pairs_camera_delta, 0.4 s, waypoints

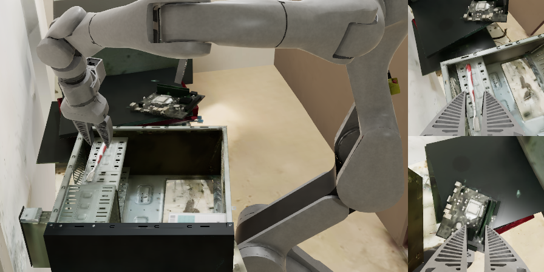R -73 -183 1664, -24 81 54, 12 -53 84, 36. L -258 11 1358, 7 59 80, 97 16 -21, 35. Base. Camera 978, 0 -83 -56

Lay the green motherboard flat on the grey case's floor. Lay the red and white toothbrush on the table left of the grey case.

R: position x=-4 y=-6 z=+18 rotation rx=+0.2 ry=+1.1 rz=+1.3 grip=+2 | L: position x=-12 y=-9 z=+24 rotation rx=+3.3 ry=-3.9 rz=-5.6 grip=+1 | base forward=+0 left=+0 turn_left=+0.0
